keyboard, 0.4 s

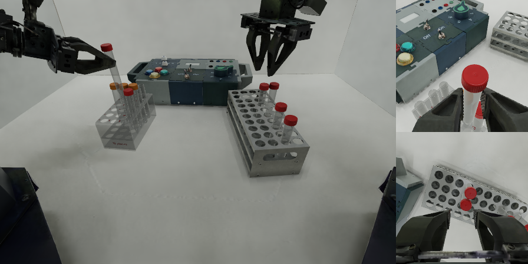R 139 153 434, -1 100 0, 45 0 -90, 33. L -187 127 415, 73 40 55, 60 1 -80, 15. Camera 313, -1 60 80, 100 2 0

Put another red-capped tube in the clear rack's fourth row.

R> a1 f4 w1 e1 L> f2 w1 x15
